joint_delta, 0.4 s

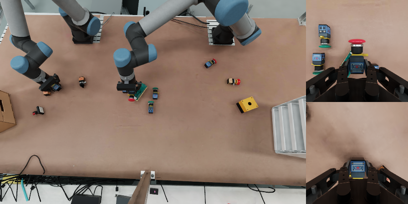R joints -211 -73 130 -147 -90 -85, 442 -637 29, -1 0 -100, 81 -59 0, 32. L joints -244 -44 64 -113 -82 -64, 495 -112 112, 14 1 -99, 1 -100 -1, 32. Camera 835 35 937, -31 -2 -95, -2 100 -2

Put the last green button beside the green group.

R501428473599499501468 L483656281564501487469
